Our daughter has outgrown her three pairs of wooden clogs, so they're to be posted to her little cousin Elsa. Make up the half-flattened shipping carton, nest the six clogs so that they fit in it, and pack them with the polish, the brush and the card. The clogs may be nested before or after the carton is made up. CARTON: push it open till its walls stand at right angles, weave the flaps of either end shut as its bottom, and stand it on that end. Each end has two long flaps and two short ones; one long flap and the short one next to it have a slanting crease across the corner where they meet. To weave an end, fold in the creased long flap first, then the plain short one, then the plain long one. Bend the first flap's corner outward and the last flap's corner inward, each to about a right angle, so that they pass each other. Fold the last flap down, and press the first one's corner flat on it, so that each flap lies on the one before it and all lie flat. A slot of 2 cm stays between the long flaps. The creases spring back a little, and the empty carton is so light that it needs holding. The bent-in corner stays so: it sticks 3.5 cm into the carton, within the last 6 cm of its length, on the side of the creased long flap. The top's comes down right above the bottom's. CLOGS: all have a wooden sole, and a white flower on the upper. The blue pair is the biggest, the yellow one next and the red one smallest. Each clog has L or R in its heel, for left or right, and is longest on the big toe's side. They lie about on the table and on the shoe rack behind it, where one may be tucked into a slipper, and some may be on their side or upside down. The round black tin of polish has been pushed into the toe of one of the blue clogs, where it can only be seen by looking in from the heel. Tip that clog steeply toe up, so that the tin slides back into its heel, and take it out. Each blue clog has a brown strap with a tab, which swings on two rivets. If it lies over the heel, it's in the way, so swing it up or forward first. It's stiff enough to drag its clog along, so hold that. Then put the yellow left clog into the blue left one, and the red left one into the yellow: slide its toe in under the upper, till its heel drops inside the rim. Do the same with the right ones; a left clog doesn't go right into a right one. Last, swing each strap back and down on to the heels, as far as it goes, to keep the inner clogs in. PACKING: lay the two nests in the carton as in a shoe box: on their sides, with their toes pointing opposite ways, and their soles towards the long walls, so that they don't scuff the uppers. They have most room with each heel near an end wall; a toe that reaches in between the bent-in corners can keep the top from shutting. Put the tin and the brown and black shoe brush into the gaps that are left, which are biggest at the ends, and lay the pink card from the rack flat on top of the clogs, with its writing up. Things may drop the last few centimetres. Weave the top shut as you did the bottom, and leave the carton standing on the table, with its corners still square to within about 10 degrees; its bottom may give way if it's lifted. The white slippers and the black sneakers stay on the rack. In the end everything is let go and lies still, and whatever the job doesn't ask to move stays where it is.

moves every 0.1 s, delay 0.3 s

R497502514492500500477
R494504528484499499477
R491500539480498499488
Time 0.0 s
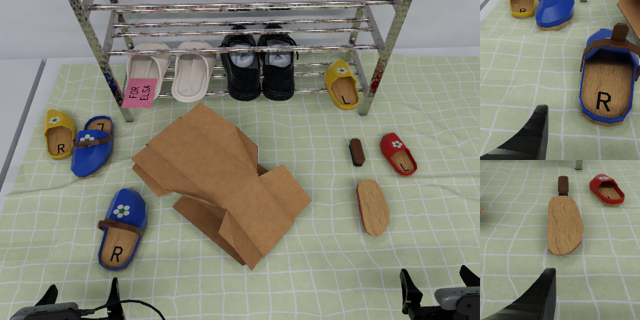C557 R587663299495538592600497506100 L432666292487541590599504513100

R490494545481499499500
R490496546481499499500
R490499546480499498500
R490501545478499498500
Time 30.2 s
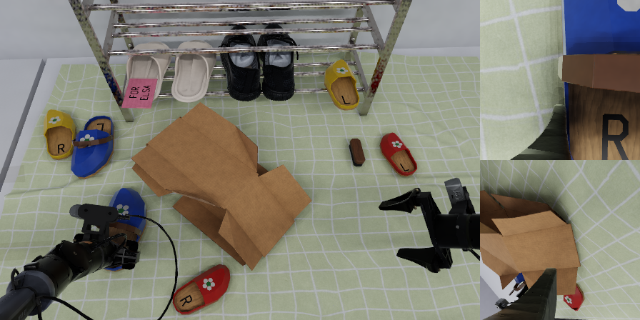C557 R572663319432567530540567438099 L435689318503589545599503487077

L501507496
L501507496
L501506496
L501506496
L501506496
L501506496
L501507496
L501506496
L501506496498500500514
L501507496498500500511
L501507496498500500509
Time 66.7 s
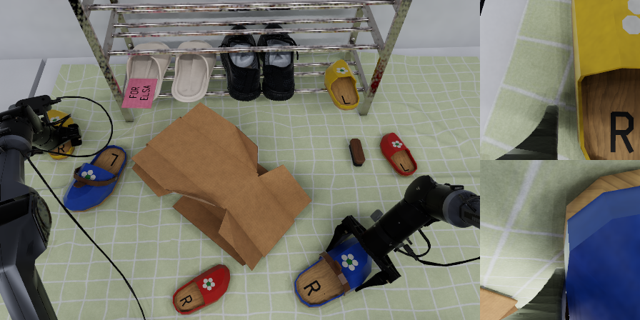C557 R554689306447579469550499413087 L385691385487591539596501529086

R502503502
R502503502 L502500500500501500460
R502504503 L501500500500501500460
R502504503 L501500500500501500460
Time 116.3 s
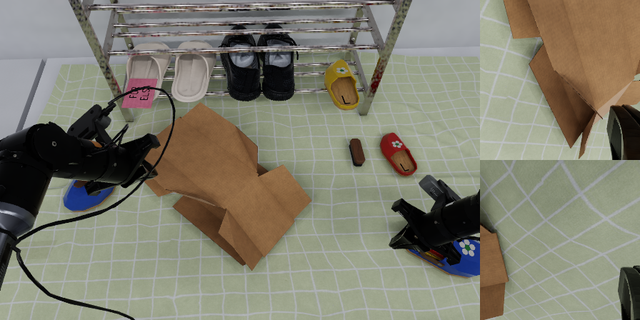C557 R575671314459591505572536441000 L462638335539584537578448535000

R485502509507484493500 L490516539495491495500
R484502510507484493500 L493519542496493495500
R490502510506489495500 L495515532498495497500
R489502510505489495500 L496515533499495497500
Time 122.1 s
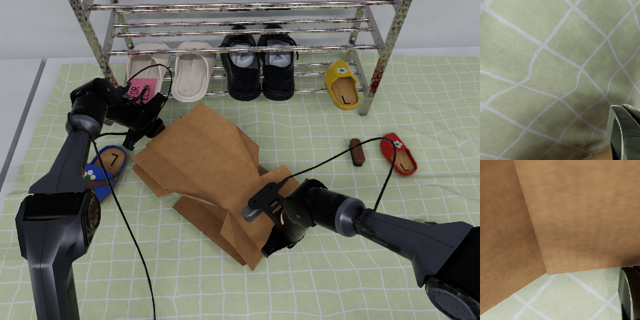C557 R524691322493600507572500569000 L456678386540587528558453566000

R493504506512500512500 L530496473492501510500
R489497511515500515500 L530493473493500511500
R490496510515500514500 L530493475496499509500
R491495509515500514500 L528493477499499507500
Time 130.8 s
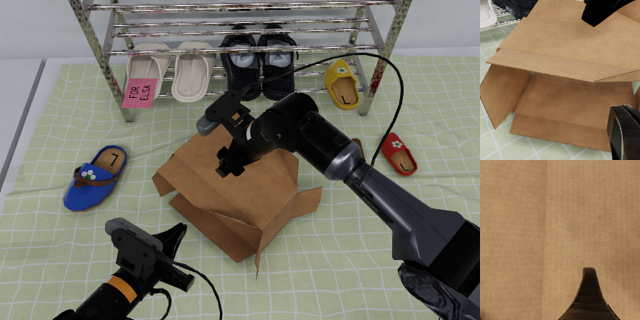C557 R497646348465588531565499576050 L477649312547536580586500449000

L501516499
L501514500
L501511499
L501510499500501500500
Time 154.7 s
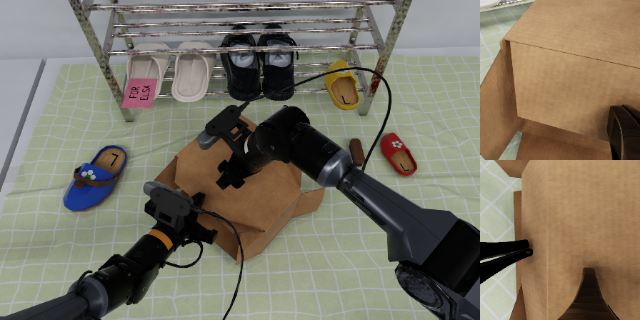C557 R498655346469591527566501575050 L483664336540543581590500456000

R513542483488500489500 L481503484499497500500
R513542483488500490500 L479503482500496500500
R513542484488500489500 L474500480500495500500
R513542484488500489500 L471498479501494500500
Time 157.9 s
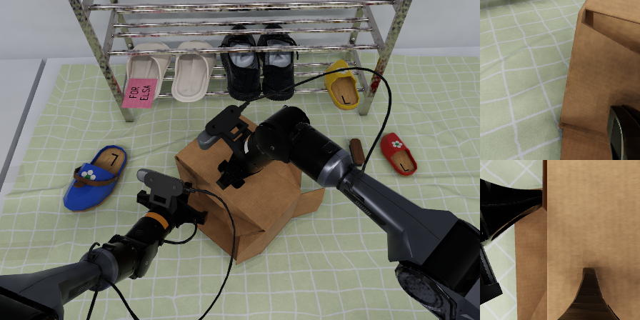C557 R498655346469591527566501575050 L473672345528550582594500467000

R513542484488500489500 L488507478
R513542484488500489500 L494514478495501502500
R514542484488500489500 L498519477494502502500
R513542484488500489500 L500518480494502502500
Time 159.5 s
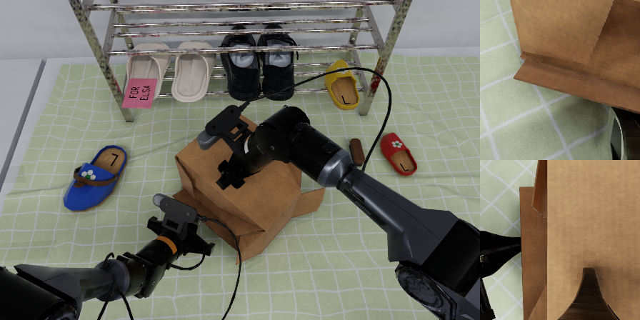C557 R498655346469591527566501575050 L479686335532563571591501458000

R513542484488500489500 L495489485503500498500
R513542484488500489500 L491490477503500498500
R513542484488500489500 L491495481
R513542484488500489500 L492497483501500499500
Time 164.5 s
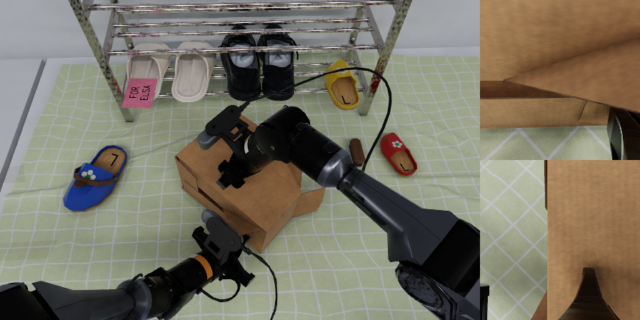C557 R498655346469591527566501575050 L505680320555557561574500432000

R513542484488500489500 L479497478
R513542484488500489500 L477496474499500500500
R513542484488500489500 L481496479
R513542484488500489500 L489484485503501497500
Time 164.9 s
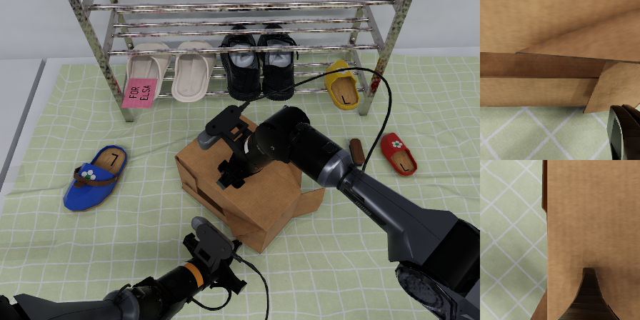C557 R498655346469591527566501575050 L500679315555557561575500434000

R513542484488500489500 L496471489507502493500
R513542484488500489500 L499459491510502490500
R513542484488500489500 L501455492510502489500
R513542483488500489500 L503453493511502488500
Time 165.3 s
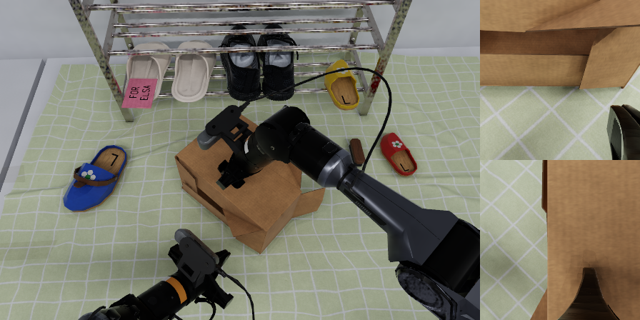C557 R498655346469591527566501575050 L495673309557552564575500433000

R513542483488500489500 L505453492511503488500
R513542484488500489500 L510474506505501494500
R513542484488500489500 L514491521501499499500
R513542483488500489500 L518507532497497502500
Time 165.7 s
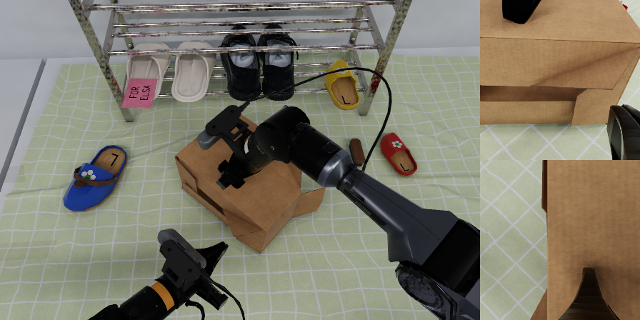C557 R498655346469591527566501575050 L495659308563536569574500433000

R513542484488500489500 L519516537494496504500
R513542484488500489500 L513515527495497504500
R513542483488500489500 L511523510494500505500
R513542484488500489500 L509535495491503508500
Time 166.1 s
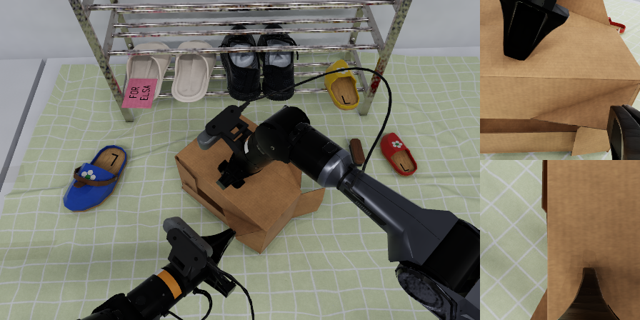C557 R498655346469591527566501575050 L499655314563534570574500433000

R513542484488500489500 L507531493492503507500
R513542484488500489500 L516527501493503506500
R513542483488500489500 L525526510494503506500
R513542483488500489500 L523521510495503504500
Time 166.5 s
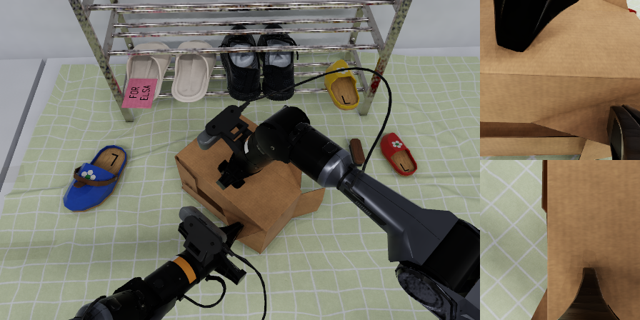C557 R498655346469591527566501575050 L502662318561541568575500433000

R513542484488500489500 L514514505496501503500
R512542484488500490500 L506512499497501503500
R512542484488500490500 L505509499497501502500
R512542484488500490500 L504506499
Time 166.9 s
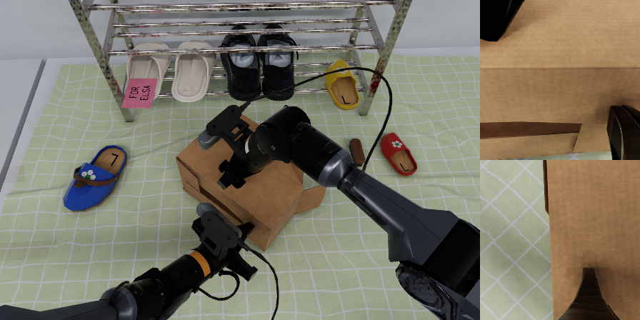C557 R498655346469591527566500575050 L507667321561546565573500432000

R512542484488500490500 L492501493499500500500
R512542484488500490500 L479495486501498499500
R512542484488500490500 L471491482502497498500
R512542484488500490500 L466488479503497497500
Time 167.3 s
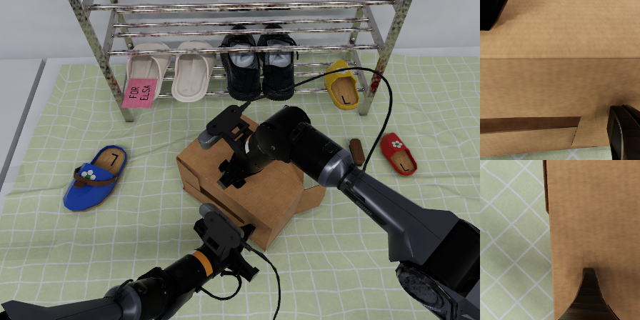C557 R498655346469591527566500575050 L507669320560547564573500432000

R512542484488500490500 L466487479504497496500
R512542484488500490500 L468488479504497496500
R512542483488500490500 L478491485503498497500
R512542484488500490500 L482493487503499497500
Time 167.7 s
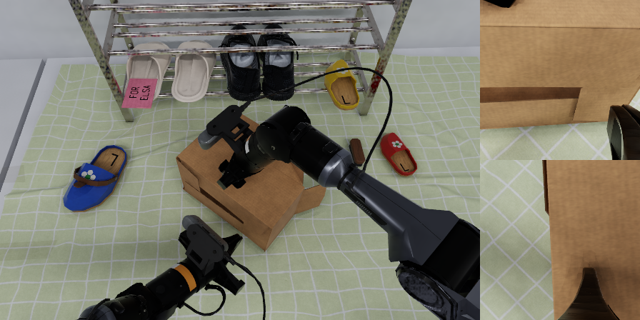C557 R498655346469591527566500575050 L498666313559546566574500433000

R512542484488500490500 L484495487503499497500
R512542483488500490500 L485497486502499497500
R512542484488500490500 L487497488502499498500
R512542484488500490500 L489497490
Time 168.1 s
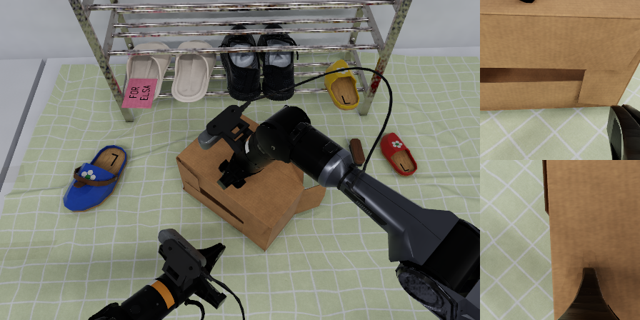C557 R498655346469591527566500575050 L492664308560542568575500434000

R512542484488500490500 L490497492
R512542484488500490500 L490499492501499498500
R512542484488500490500 L490501492
R512542484488500490500 L491501491
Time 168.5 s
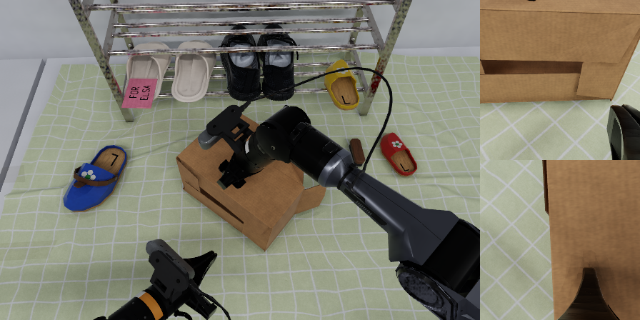C557 R498655346469591527566500575050 L489663305560540569575500434000

R512542484488500490500 L493499494
R512542484488500490500 L494499496
R512542484488500490500 L496501497
R512542484488500490500 L496502497
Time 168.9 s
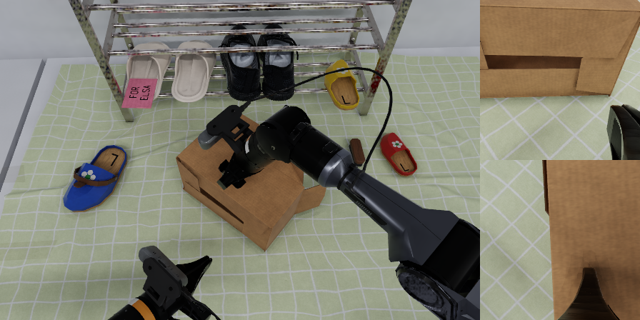C557 R498655346469591527566500575050 L487663303561538570575500434000

R512542484488500490500 L497502498
R512542484488500490500 L497502498
R512542484488500490500 L497502498
R512542484488500490500 L498501499
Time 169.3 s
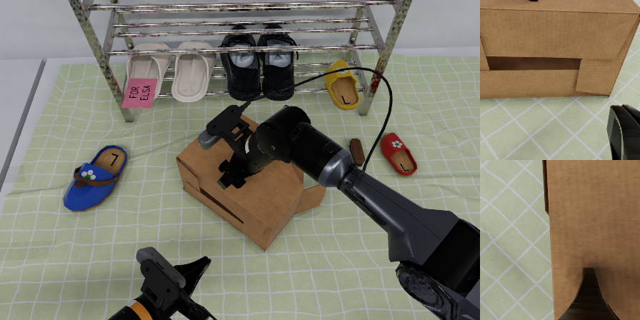C557 R498655346469591527566500575050 L487662302561538570575500434000

R512542483488500490500
R512542484488500490500
R512542484488500490500
R510527486491500492500 L496501507495495497540
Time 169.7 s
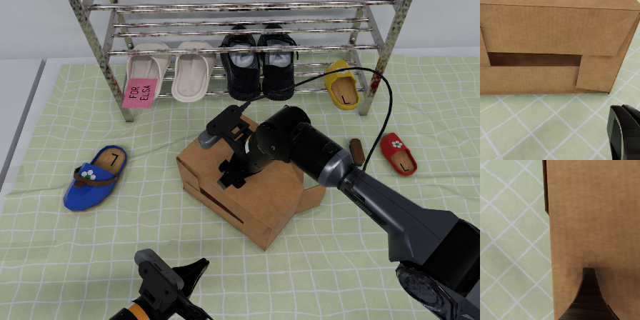C557 R498655346469591527566500575050 L486663302561538570576500435000

R508512489493500494500 L491503513489489494540
R506500492496500497500 L489503518485485492540
R504487495498500499500 L489503521484484492540
R500474501502500502500 L487503522484483491540
R497463504505500505500 L486504521483483491538
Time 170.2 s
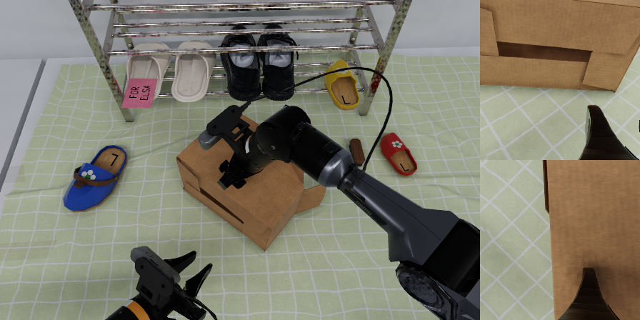C557 R499655345470592526566501575050 L484664303557541571580493440038

R498473502504500504500 L486505520483483491522
R500486499 L486505518484483491509
R501498498 L486505517484483492500
R502502497 L485505517485483491500
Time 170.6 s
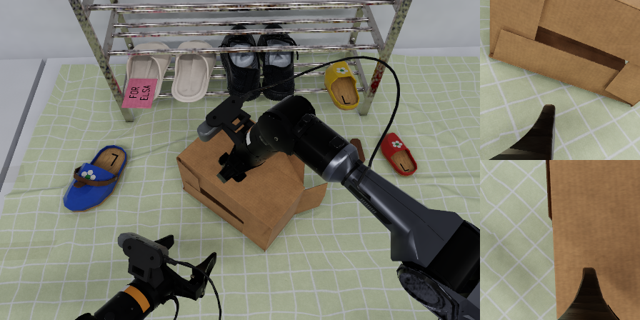C557 R498647346468590528566500575050 L479664310548547574588475459094

R502502497 L484505516485482490500
R501502498 L483504515485481490500
R501502498 L483504513486482491500
L482503513487481491500
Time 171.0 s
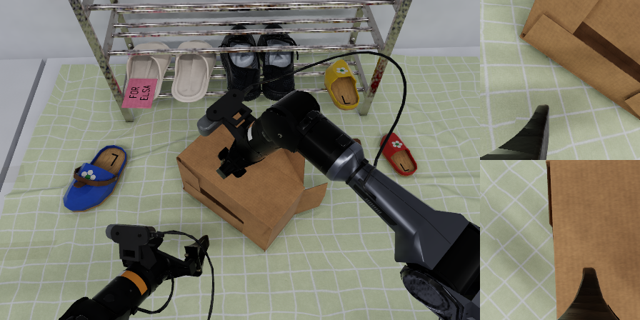C557 R498645346467590529566500575050 L474665315539555574590461483099

L482503512487481490500
L482503512486480489500
L482503511487480489500
L482503511487480490500
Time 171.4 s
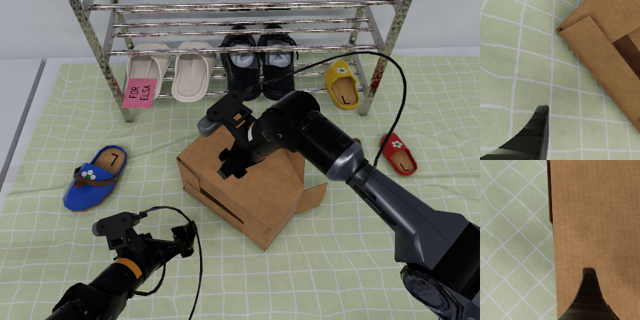C557 R498645346467590529566500575050 L467666318529563572587451508099

L482503510487480490500
L481502510487480491500
L480502508488480491500
L480502507489480491500
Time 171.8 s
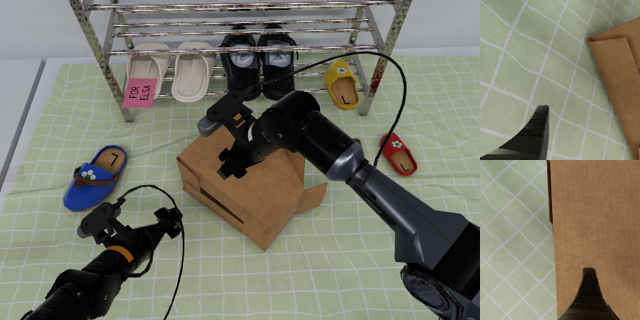C557 R498645346467590529566500575050 L461667321522569569575443534099

L480502505490480491500
L480501505490480491500
L479501505490480491500
L479501504490480491500
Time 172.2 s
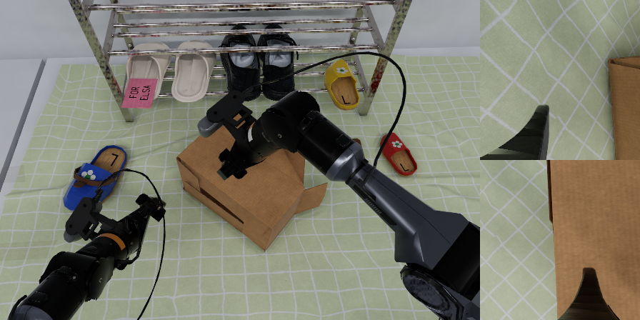C557 R498645345467590529566500575050 L454667323514575564557441557099

L480500503490479491500
L481500501490479490500
L480500500491478491500
L480500500491479491500
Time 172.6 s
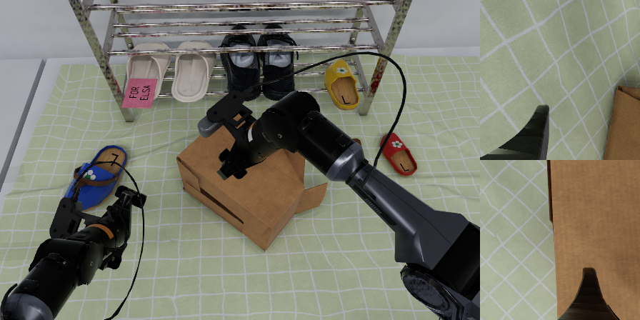C557 R498645345467590529566500575050 L447666324507580559536442573099

L480500500491478491500
L480500499491479491500
L480499498491478491500
L481499496492478491500
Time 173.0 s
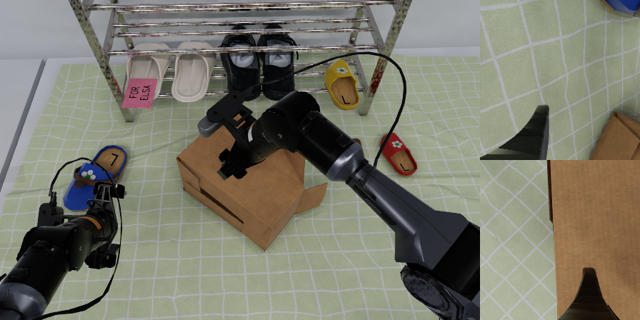C557 R498645345467590529566500575050 L440666323502585553510447584099

L482498496492478491500
L482499496492478491500
L482500499493478490500
L483502501494478488500
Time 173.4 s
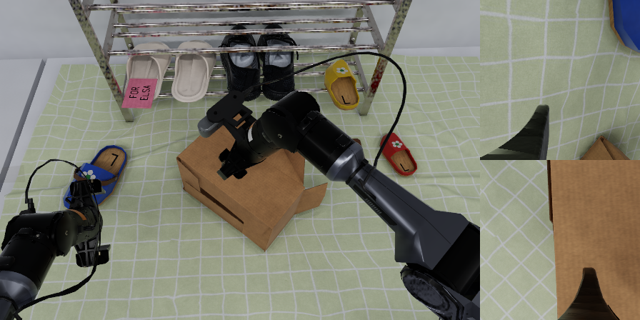C557 R498645345467590529566500575050 L433664322498589546484454587099

L484504507496479486500
L485506511497480485500
L487509517499482483500
L488510520501483482500
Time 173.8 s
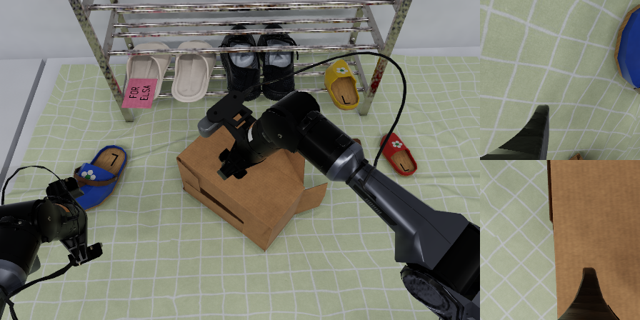C557 R498645345467590529566500575050 L427664321496591540457462582099

L489512523503484481500
L488511527504485482500
L487511530506485482500
L487511531506485482500
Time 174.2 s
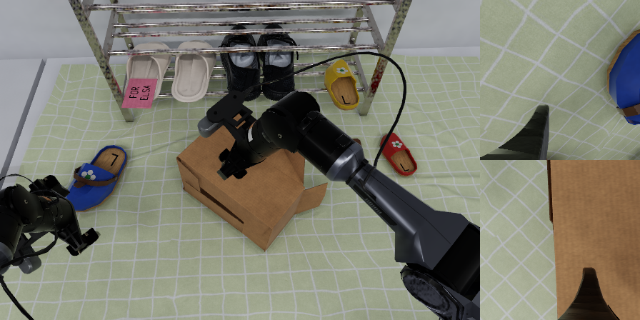C557 R498645345467590529566500575050 L422666325504592540434473570099

L488510529506486483500
L490509526505488485500
L491507522505490488500
L494505515504494493500
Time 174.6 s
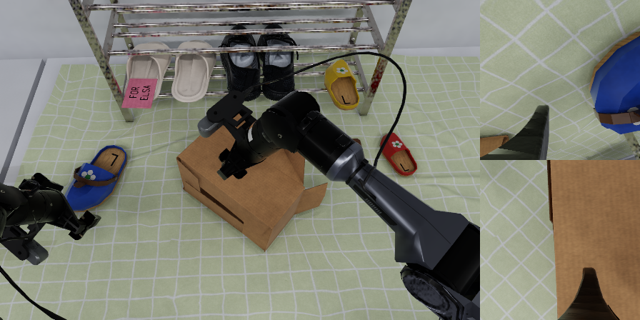C557 R498645345467590529566500575050 L418670333515588546418485555099

L495504513503495494500
L495504512502496495500
L494504513502496494500
L495504512502496494500
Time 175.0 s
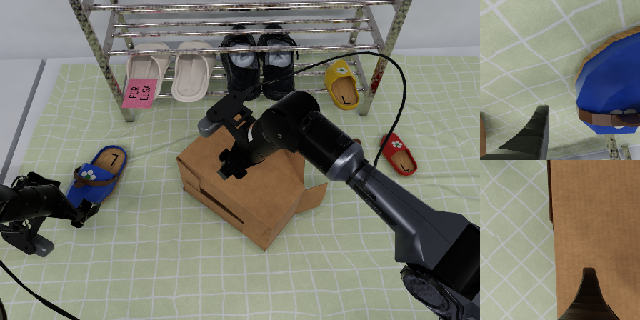C557 R498645345467590529566500575050 L415672339520583552411494544099

L495504512503496494500
L496505511502496495500
L497504510502497496500
L498503507501498498500
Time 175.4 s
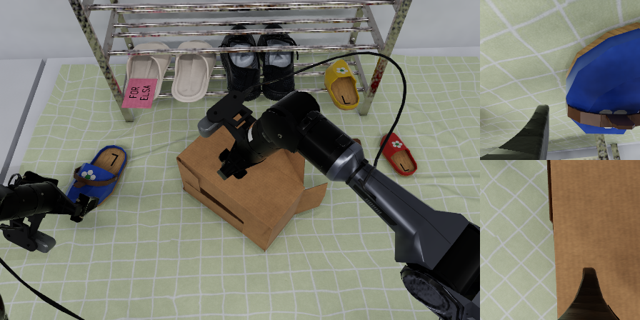C557 R498645345467590529566500575050 L413673341522581554408498539099

L498501506
L498501505
L499501504
L499502504
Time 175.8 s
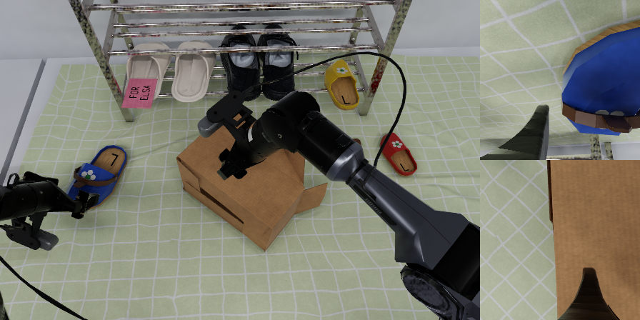C557 R498645345467590529566500575050 L413674343523580556407502536099

L499502503
L500501502
hold
hold
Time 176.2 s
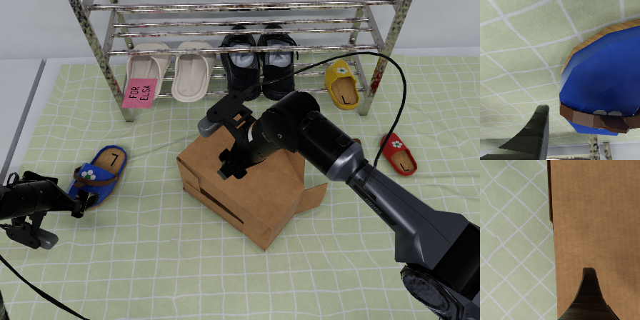C557 R498645345467590529566500575050 L412674344523580556406502535099

hold
L501512504501501500500
L501522506501502499500
L501523506
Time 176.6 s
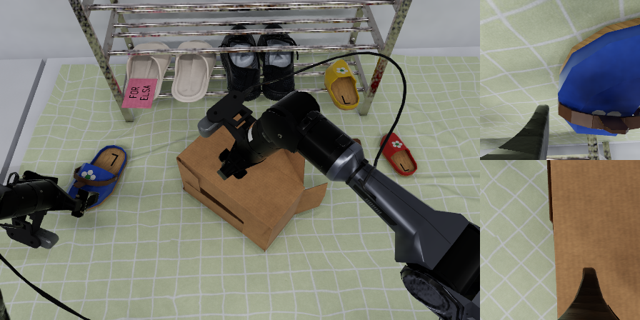C557 R498645345467590529566500575050 L412675344523579556406502535099

L503523504
L504520503
L505519503
L506516502
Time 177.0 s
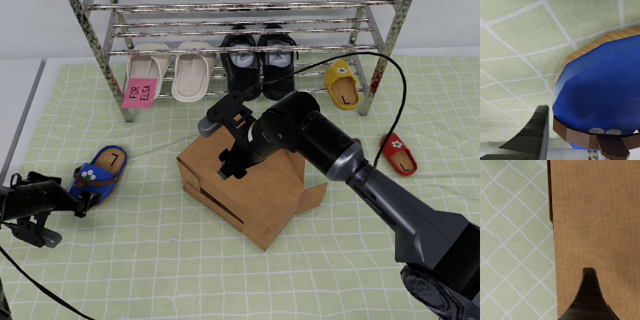C557 R498645345467590529566500575050 L412680346524578557407501536099

L506511500
L506509500
L507509501
L507510502
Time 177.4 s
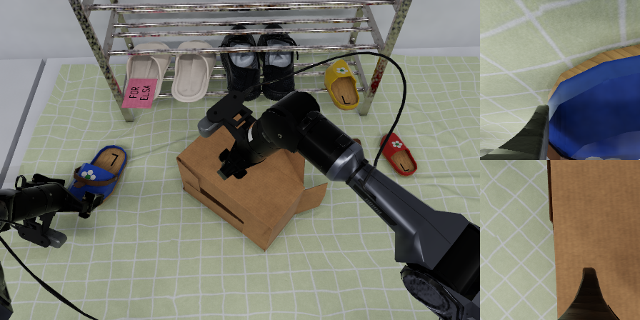C557 R498645345467590529566500575050 L411685348523578558407501536099

L507510502
L506509503
L505505502
L504503500
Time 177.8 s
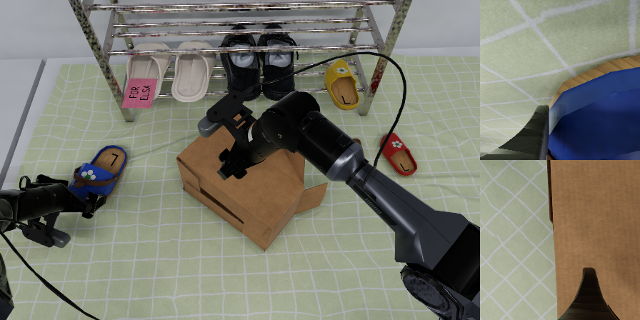C557 R498645345467590529566500575050 L412687349523578558407501536099

L504501500
L503500500
L503500500499502500460
L504501499499502500460
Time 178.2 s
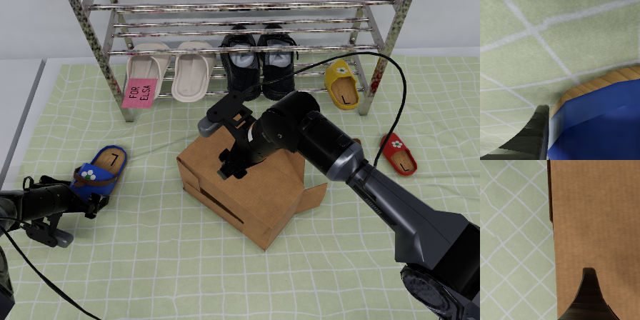C557 R498645345467590529566500575050 L412689350523579557407502536099

L503501499500502500460
L503501499500501499460
L503501499499501499460
L503500499499501499460
